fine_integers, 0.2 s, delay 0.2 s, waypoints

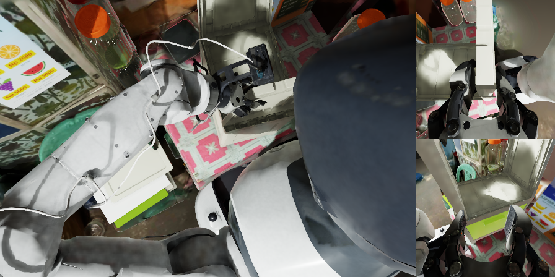R 258 -297 457, 57 81 -17, 82 -57 0, 69. L 263 -40 514, -18 -80 -57, -98 22 0, 26. Camera 128 160 1072, 17 -9 -98, -45 -89 0
25848,-29658,45738,-18055,-9412,-15210,6929,26296,-4043,51373,14244,-17829,7420,2617

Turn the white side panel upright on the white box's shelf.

25788,-29645,45685,-18042,-9403,-15202,6987,26181,-4000,51246,14251,-17901,7429,6360
